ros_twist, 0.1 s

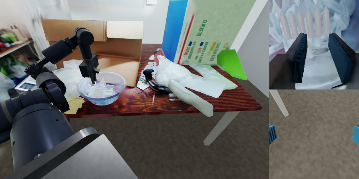R 639 -403 -68, 75 1 -67, -1 -100 -2, 92. L 368 720 177, 1 1 -100, -76 -65 -1, 24. Base. Head 47 40. Camera 127 57 640, 53 56 -64, 73 -68 1

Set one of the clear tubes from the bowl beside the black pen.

right_twist: {linear: {x: 0.000, y: 0.000, z: 0.000}, angular: {x: 0.00, y: 0.00, z: 0.00}}
right_gripper: {position: 0.092}
left_twist: {linear: {x: -0.025, y: -0.017, z: -0.141}, angular: {x: 0.01, y: 0.00, z: 0.12}}
left_gripper: {position: 0.023}
cmd_vel: {linear: {x: 0.000, y: 0.000}, angular: {z: 0.00}}
head: {pan: 0.00, tilt: 0.00}
